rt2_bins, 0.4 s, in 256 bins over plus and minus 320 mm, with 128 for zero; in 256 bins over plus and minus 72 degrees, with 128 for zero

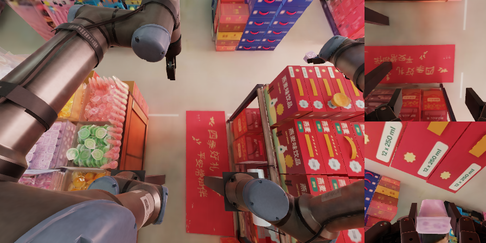R 599 -617 404, 45 23 -86, -47 88 -1, 41. L 469 48 489, 0 0 -100, 100 0 0, 78. Camera 74 -6 1017, 32 2 -95, 2 -100 -2

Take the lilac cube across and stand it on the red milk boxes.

0 104 81 122 128 128 109 183 128 128 128 128 128 128 28
